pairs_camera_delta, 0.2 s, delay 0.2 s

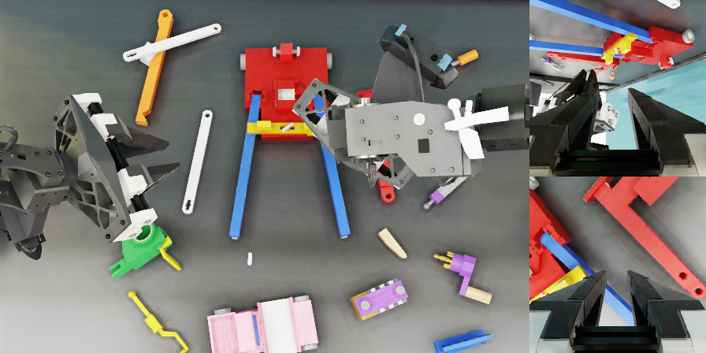R 113 -52 760, 12 -6 99, 80 60 -6, 17. L -114 -20 676, 64 -12 76, -46 -85 25, 23. Camera 780, -1 -27 -96

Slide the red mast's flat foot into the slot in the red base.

R: position x=+17 y=+3 z=+1 rotation rx=+4.4 ry=+0.3 rz=-19.5 grip=-1 | L: position x=+0 y=+0 z=+0 rotation rx=+0.0 ry=-0.1 rz=+0.1 grip=+1
